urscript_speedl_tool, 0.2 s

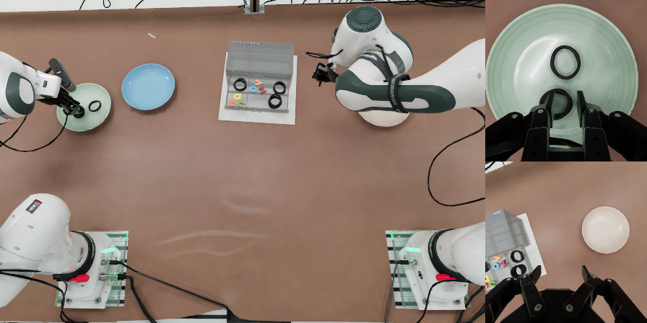R 262 877 537, 8 99 15, 90 0 -43, 88. L -623 989 551, 17 97 15, 58 2 -81, 28. Camera 1046, -3 95 32, 100 3 0

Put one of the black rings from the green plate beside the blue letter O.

speedl(in_tool([0.000, 0.000, 0.000, 0.00, 0.00, 0.00]), a=5) # right
rq_move(0) # right
speedl(in_tool([-0.016, -0.009, 0.004, 0.00, 0.00, 0.00]), a=5) # left
rq_move(174) # left
